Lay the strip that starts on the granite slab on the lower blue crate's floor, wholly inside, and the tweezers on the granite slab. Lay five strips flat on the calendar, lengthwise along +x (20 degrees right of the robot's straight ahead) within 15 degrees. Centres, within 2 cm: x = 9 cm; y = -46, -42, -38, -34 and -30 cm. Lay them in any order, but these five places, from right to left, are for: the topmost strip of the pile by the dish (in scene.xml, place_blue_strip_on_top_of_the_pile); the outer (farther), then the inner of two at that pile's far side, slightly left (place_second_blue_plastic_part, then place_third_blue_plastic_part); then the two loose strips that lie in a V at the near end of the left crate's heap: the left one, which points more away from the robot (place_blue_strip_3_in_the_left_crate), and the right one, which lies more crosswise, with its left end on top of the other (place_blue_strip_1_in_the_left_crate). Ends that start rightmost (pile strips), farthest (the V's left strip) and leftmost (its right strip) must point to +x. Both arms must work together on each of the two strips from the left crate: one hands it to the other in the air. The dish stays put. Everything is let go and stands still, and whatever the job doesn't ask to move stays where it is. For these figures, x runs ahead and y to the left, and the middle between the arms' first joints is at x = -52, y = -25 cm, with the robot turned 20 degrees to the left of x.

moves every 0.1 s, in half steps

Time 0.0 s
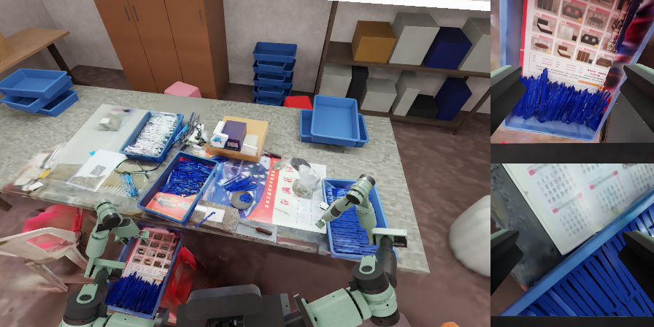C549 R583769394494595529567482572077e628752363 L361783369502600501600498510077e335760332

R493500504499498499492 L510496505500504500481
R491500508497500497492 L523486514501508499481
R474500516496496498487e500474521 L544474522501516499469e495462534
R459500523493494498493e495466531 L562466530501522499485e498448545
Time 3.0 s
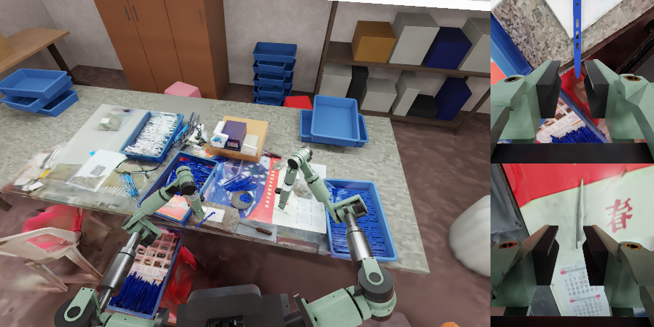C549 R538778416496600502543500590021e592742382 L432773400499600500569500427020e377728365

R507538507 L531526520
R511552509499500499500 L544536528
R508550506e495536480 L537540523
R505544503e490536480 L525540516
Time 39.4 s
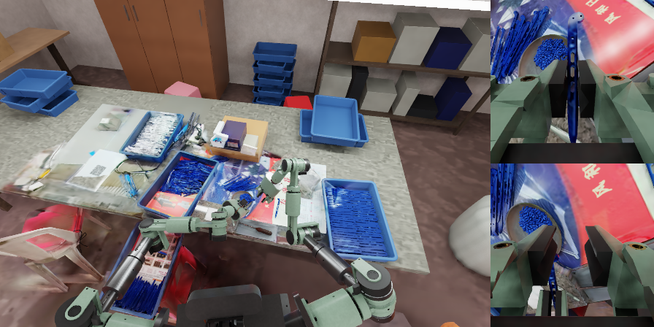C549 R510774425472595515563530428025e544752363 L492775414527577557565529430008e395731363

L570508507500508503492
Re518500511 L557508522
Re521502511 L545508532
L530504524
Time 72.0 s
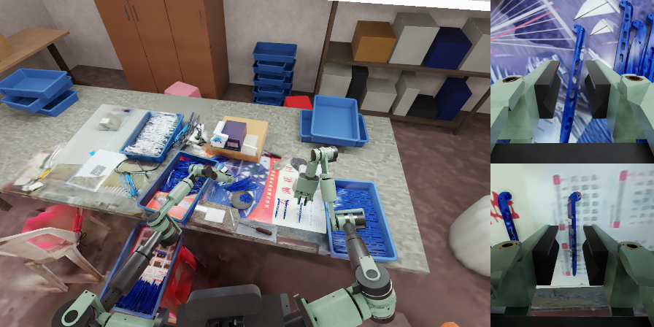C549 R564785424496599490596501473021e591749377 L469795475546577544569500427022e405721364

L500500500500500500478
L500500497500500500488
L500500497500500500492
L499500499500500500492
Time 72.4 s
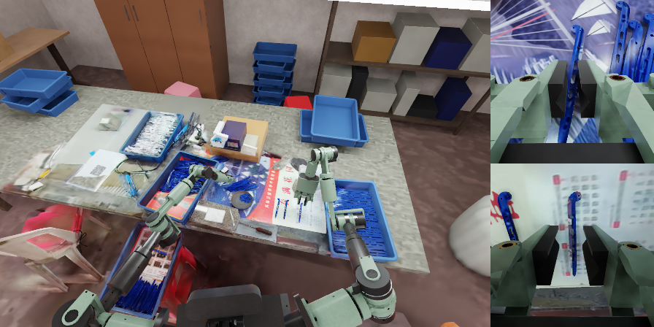C549 R564785424496599490596501473021e591749377 L469795475547577544569500427009e403722365

L500500500500500500492
L499494501
L500486500
L500480500
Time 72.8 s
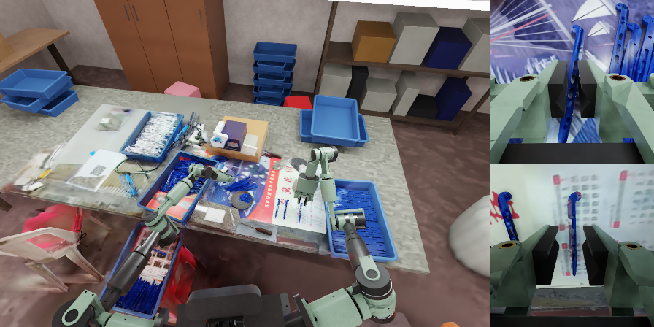C549 R564785424496599490596501473021e591749377 L469794474546577544569500428009e402722365

L499476501
L500478500
L499480501
L499488501
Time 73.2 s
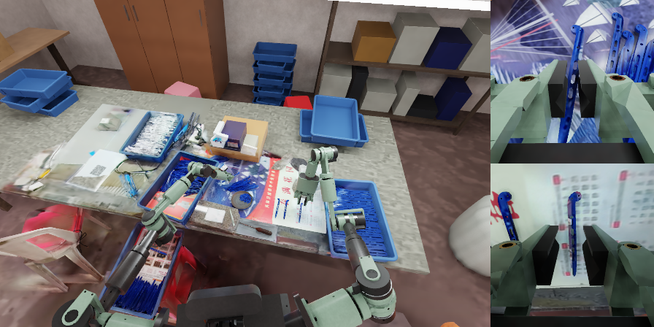C549 R564785424496599490596501473021e590749377 L469790474546577544569500428009e399721366

hold
hold
hold
R489498499501504501500 L508492491
R479496500503508503500 L514488482
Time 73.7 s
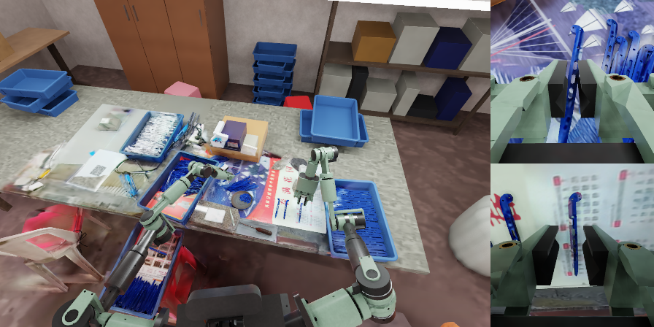C549 R564785424496599491596501471021e590749377 L470788474547577544569500428009e398721366

R455492500505514506500 L521482460505500503492
R433488501505520509500 L530474441507498505492
R415486501507524510505 L531478424509500508492
R405482502509528513505 L536478411511498509492
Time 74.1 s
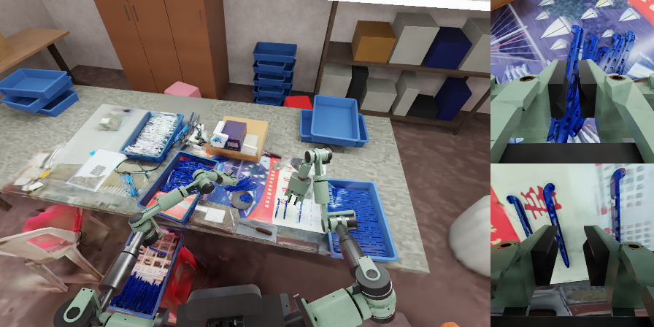C549 R548782424488599497588510454023e580751375 L478782459543576549571505430009e384725366

R402482502509528513505 L535482404512498511492
R402482502509528513500 L533484406512498511492
R401482500509528513500 L533486406511498509492
R401482500508528512500 L535484404511496509492
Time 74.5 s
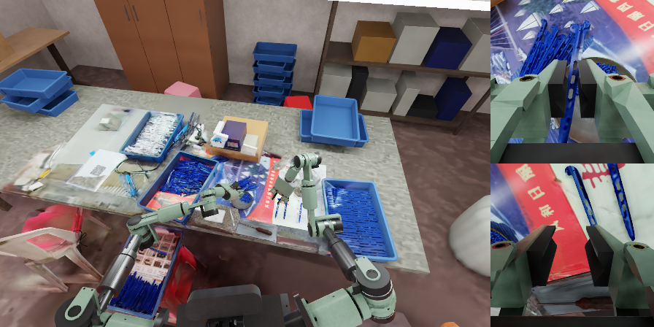C549 R527778425479597508574521436026e566753371 L484778439536574557573516433009e383729365

R412482501508526512500 L536484403512496511492
R423484501507522510500 L539484403512498508492
R446490500504514507500 L540488419511498506492e550520487
R467494500504508504500 L540490434509498508492
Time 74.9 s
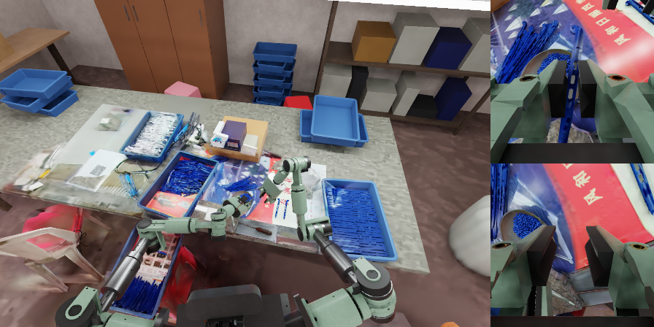C549 R513775425474595515562529427026e556754368 L493775420530571564573526437009e392732363

R484498501 L547496469505500506492
R496500498 L550502498
L546504515
L542506526
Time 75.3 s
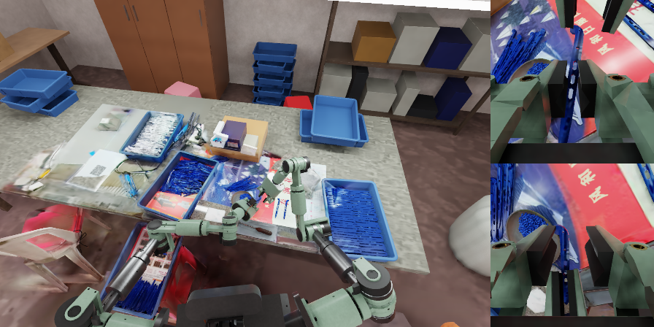C549 R512775425473595517561530427026e555754367 L502776420528571565573528437009e402731361

L528506523
L519504512
L510500505e507480505
Le500482506
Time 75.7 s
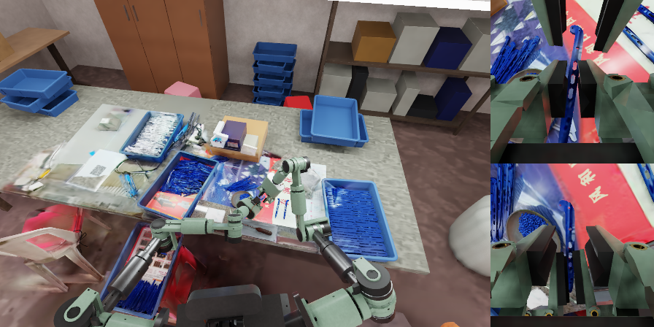C549 R512775425473595517561530427026e555754367 L506777422528571564572528437009e406729361

hold
hold
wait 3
R498506504
R497512505497498500500
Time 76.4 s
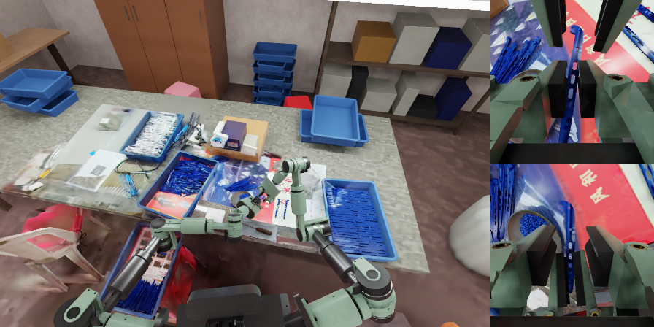C549 R512775426473595516561530427026e555754367 L506777422528571565572528437009e406728362

R495520507
R494524508
R495520507
R497514503
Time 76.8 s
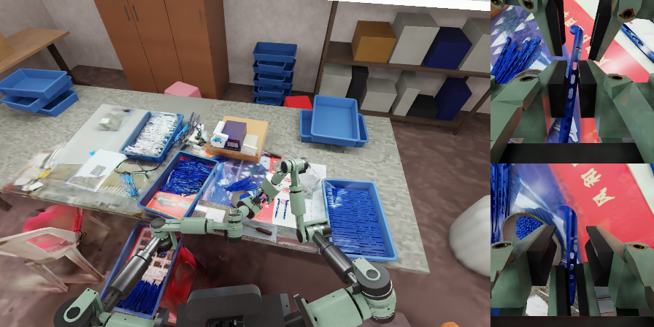C549 R511779427473595516561529427026e555755366 L506777422528571565572528437009e406728362

R499506501500500500474
R500502500500500500474
R500500500500500500486
R500500500500500500493
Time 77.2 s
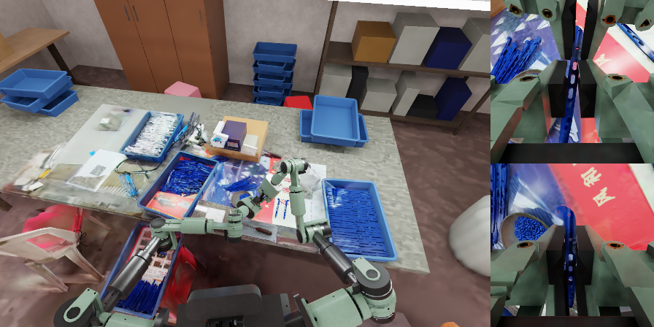C549 R511780427473595515561529427008e555755366 L506777422528571565572529437009e406728362

R500500500500500500493
R500500500500500500493
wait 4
L500500500501498499514
L500500500501498499512
L500500500501500501510
hold
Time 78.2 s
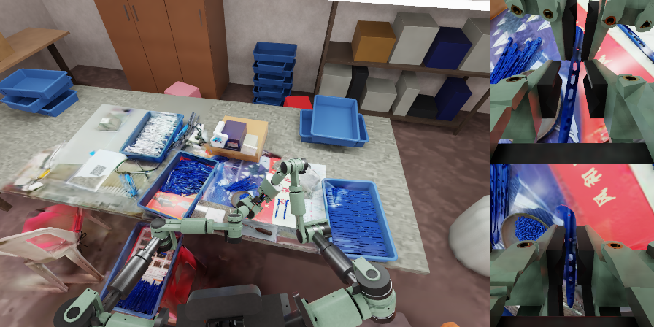C549 R511780427473595516561529427008e555755366 L506777422528570565573529438019e406728362

hold
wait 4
L499496496
L496490493
L483486502496504498510
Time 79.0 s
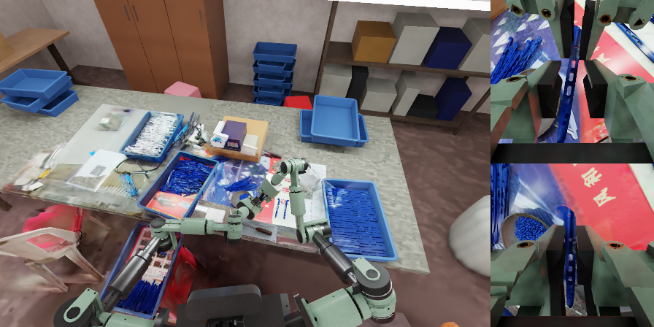C549 R511780427473595516561529427008e555755366 L505776421529571565572529437021e404728362

L471484510493508498510
R511502501 L453488531490514498516e428478522
R521504503 L441496551486518496511e410476522
R544508501 L428500570485520495515
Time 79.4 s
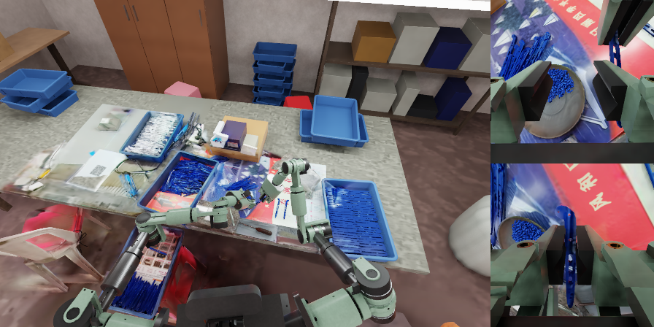C549 R514781427473595515562529427008e557756366 L495774428537576554563522426038e390724366

R564510502 L424504577482524495510
R578514503499496499493 L422512578482522495514
R585516502497494497493 L424514577482520495510
R579518501495486494493 L431520564485516495507
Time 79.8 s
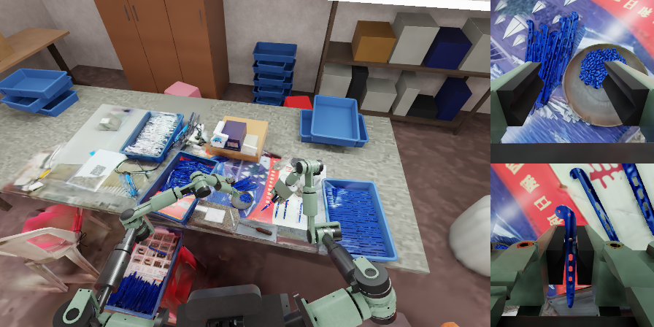C549 R530784428474596513566527430008e568759367 L477778445547580536549510413053e377720367

R571518501493474490493 L442520552486512494500
R564518502492466485493 L460518536489510497500
R558520502490462482493 L475514520493504498500
R555518502488462484493 L491504508
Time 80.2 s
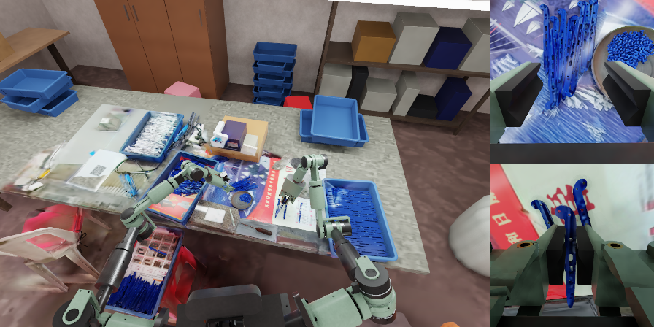C549 R542788427482598502583516446008e577756372 L470781452551581529543504410053e378719368

R555516502488460484493
R550516501491464484493
R544514501494470487493
R530508500495480491493
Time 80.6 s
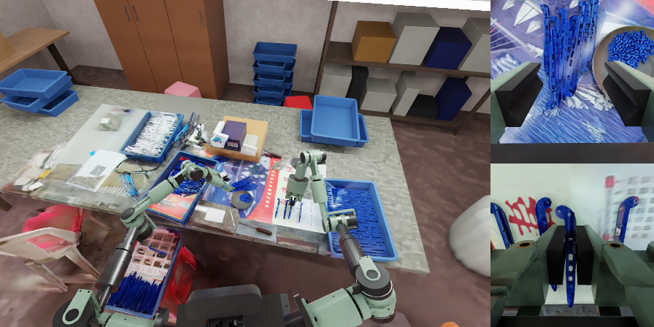C549 R553792428495599491596502473008e582750376 L470781452551581528544504410053e379719368

R517504501496488496493
R507502502499494499493
hold
hold
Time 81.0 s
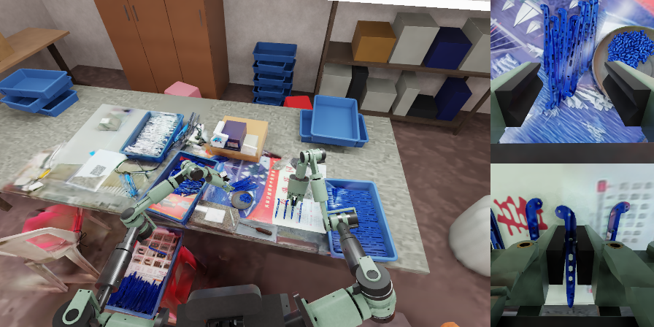C549 R555793427497599490597501477008e583749377 L470781452551581528544504410053e379719368

hold
R500504497 L504504502500500500490
R500510497 L507506505500500500490
R500514497 L516508509500500500481
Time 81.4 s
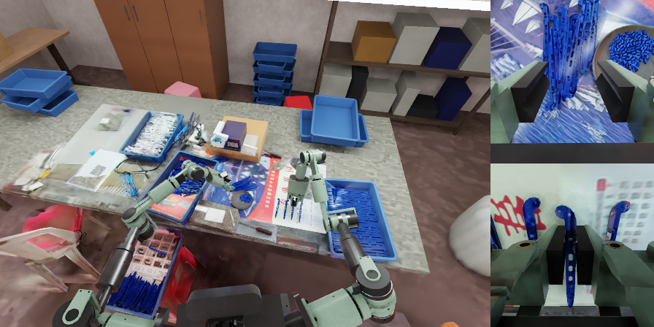C549 R555794427497599489597501476008e584750376 L471782453551581528543504410040e381719368

R500516497 L523512514499500499490
R500514497 L527516516499502499483
R499510499 L529516514500500500490
R500504500500500500515 L529516512500500500493
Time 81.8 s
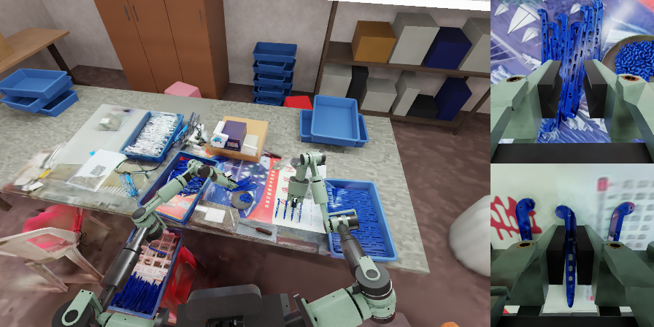C549 R555796427497599490597501476008e584751376 L475785456551581527543503410019e390718368

R500500500500500500515 L525518513
R500500500499500499513 L518522508
L517524504
R500488500 L510520502
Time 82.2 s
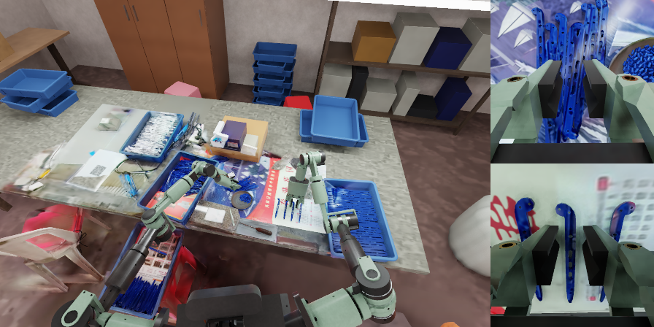C549 R555796427497599489597500476021e584751376 L479790458551581527542504409019e400718366

R500478500 L507512502
R500464500 L504506502
R500452500
R499458501
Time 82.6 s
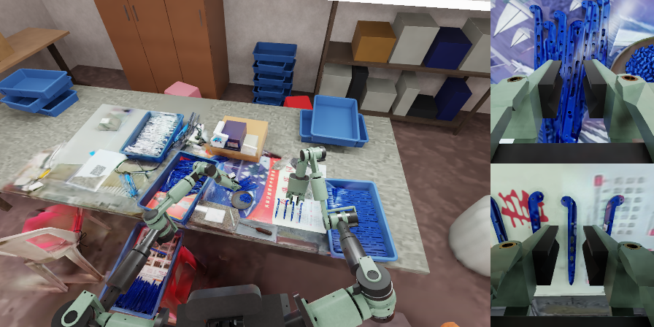C549 R555789426497599489597500477021e583748378 L480791458551581527543503410019e403718366

R500468503
R501484501
Re492502500
Re492504497
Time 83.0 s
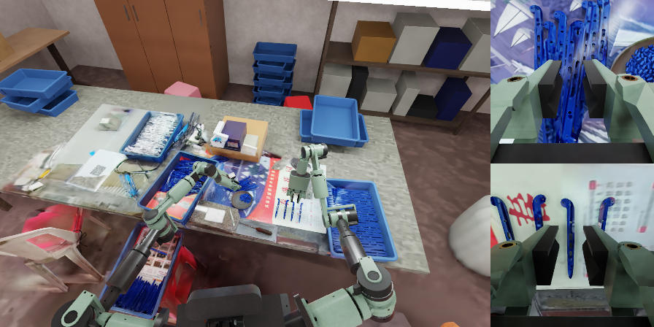C549 R555785427497599490597500476021e582745379 L480791458551581527543503410019e403718366

hold
hold
hold
L499502499
L500504497
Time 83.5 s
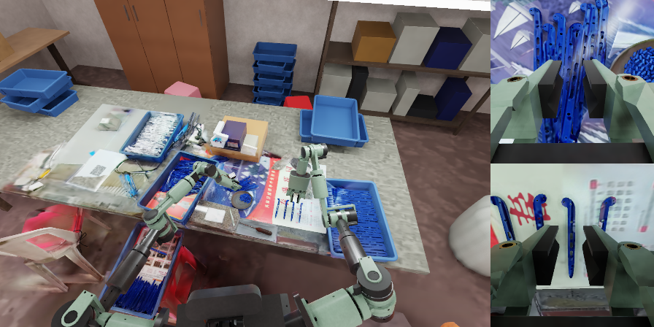C549 R555785427497599490597500476021e582746379 L480791458552581527542504409019e403718366

L501504499
L500504500e510496499
L499504499
L499504499
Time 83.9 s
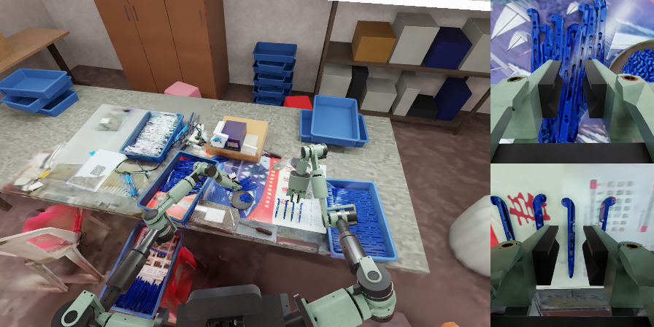C549 R555785427497599490597500476021e582746379 L481791458552581527542503410019e402718366

L500504500e513498496
L500506500e514496498
L500504500e513496496
L500504500e513498496
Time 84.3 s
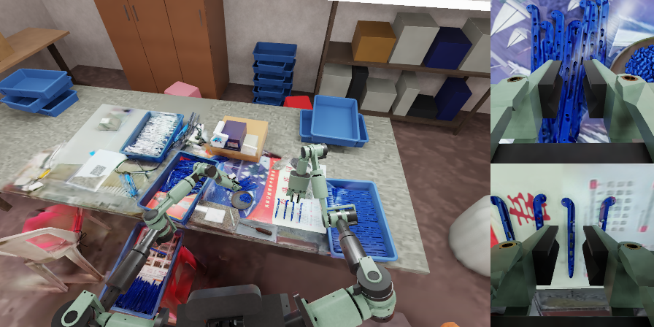C549 R555785427498599490597500476021e582746379 L480792458552581527542504410019e403718365

L500506500e513498496
L500504500e511498498
L500504500e511498498
L501504499
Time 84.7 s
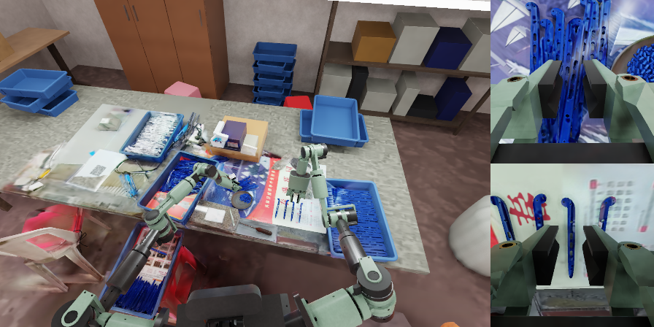C549 R555785427498599490597500476021e582746379 L480793458552581527543503410019e403718365

L500504497
L499504499e511500498
L500506500e516498497
L500500500
